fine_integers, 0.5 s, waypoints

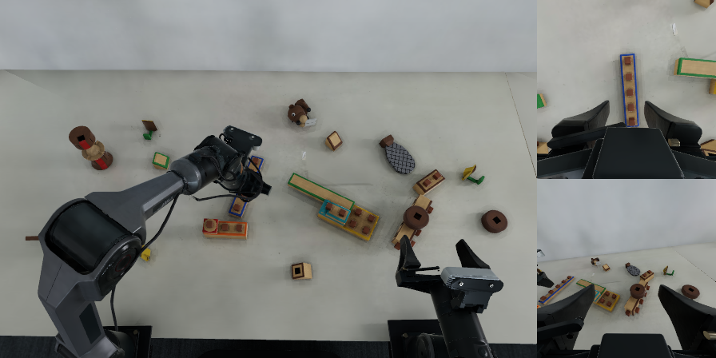R 180 -292 178, 96 1 -29, -3 -99 -13, 99. L 351 73 67, 23 -8 -97, -41 -91 -2, 55. Camera 2 2 849, 42 1 -91, 1 -100 0
17954,-29162,17790,-24516,1594,-18129,9940,35114,7284,6700,30177,-6425,3836,5485

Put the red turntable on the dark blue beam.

17955,-29164,17793,-24517,1593,-18131,9940,28477,13832,10906,24858,-17429,2012,5510
